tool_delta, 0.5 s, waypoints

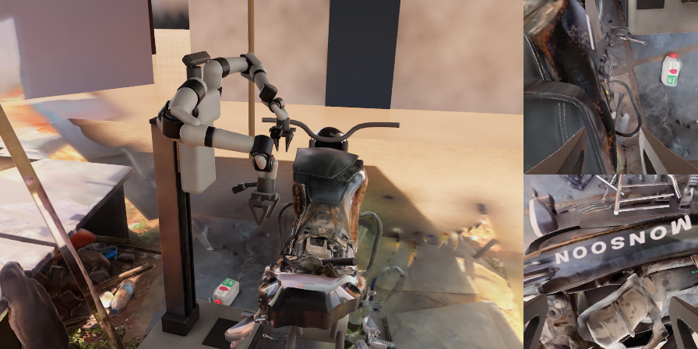R 7 653 1376, -6 99 -16, 30 17 94, 89. L 87 583 1916, -1 100 0, -94 -1 33, 38. Base. Camera 1674, 0 34 94, 100 0 0

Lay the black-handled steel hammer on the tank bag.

R500500500500500500501 L500500500500500500500 B524494501
